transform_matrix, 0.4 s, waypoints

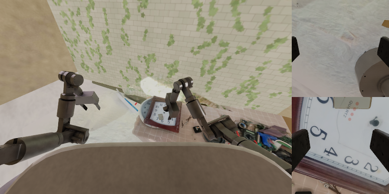R 473 -163 100, -2 3 -100, 99 11 -2, 69. L 487 430 185, 4 -1 -100, 1 -100 1, 94. Base. Camera 57 3 815, 65 2 -76, 0 -100 -2
right matrix: -0.113 0.993 -0.021 0.473 0.993 0.113 0.030 -0.163 0.032 -0.018 -0.999 0.100; gripper: 0.069
left matrix: 0.999 0.013 0.038 0.487 0.014 -1.000 -0.008 0.430 0.038 0.008 -0.999 0.185; gripper: 0.094
base: 0.000 0.000 0.000

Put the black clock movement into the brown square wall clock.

right matrix: -0.140 0.990 -0.018 0.422 0.989 0.141 0.047 -0.324 0.049 -0.011 -0.999 0.098; gripper: 0.068
left matrix: 0.999 0.014 0.038 0.487 0.015 -1.000 -0.008 0.430 0.038 0.009 -0.999 0.185
